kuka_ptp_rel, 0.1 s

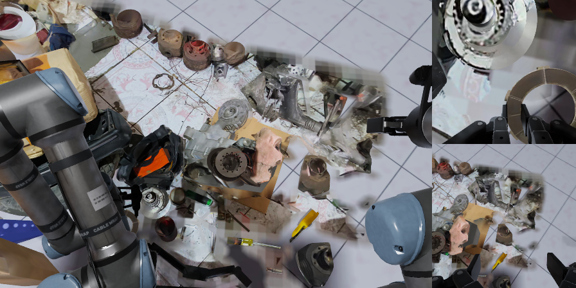R joints -71 -54 -113 -78 81 15, 373 -362 666, 44 -2 -90, 1 -100 3, 87. L joints -60 -148 -150 29 92 108, 303 331 45, -1 3 -100, -98 -22 0, 21. Camera 11 -25 1280, 43 3 -90, 8 -100 1

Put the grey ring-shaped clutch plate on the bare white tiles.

L: PTP_REL {A1 -5.02, A2 5.09, A3 0.21, A4 -4.60, A5 5.16, A6 1.05}
L: GRIP(0.1)
